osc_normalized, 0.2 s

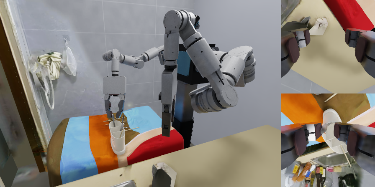R 641 80 154, 15 38 -91, -87 49 7, 40. L 441 441 259, -7 -4 -100, -66 -75 7, 102. Camera 759 927 631, -32 -88 -34, -94 34 0

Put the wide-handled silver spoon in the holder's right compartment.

[-0.006, 0.003, 0.002, 0.005, 0.000, -0.001, 0.20, 0.000, 0.000, 0.000, 0.000, 0.000, 0.000, -0.99]
